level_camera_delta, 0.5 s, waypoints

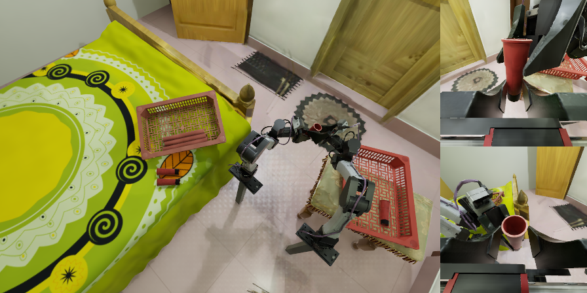R 491 946 631, -67 -15 73, 70 19 69, 62. L 481 1000 629, 99 -10 -2, -2 -1 -100, 34. Camera 1220, 0 87 49, 100 0 0

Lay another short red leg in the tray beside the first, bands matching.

R500500500501501498439 L500499500499500500466
